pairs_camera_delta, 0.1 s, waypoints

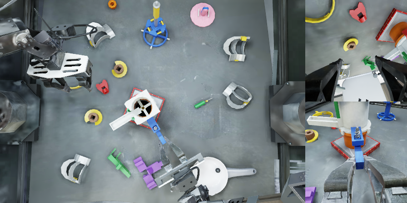R 32 121 642, -49 -82 30, 87 -50 4, 13. L -201 -37 583, 19 38 90, 98 -2 -20, 55. Camera 721, 0 -6 -100

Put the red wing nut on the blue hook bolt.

R: position x=+1 y=+4 z=-16 rotation rx=-0.4 ry=-1.6 rz=-0.6 grip=-13 | L: position x=+6 y=-31 z=+21 rotation rx=-7.4 ry=-3.2 rz=-14.0 grip=+1
